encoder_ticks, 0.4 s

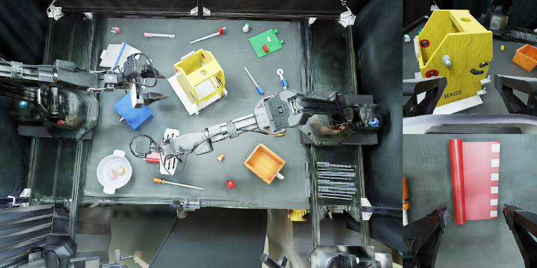R joints 15 45 -28 -4 57 23, -150 106 28, -3 26 -97, 100 -8 -5, 62. L joints 10 -24 63 4 -18 -11, 58 110 184, 12 -92 -38, -97 -18 14, 63. Camera -267 -11 1064, 19 0 -98, 2 -100 1
2219,2558,1726,2002,2697,2311,62,2165,1773,2763,2098,1847,1918,63

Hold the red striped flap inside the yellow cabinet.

2215,2566,1736,1996,2686,2305,62,2165,1773,2763,2098,1847,1918,63
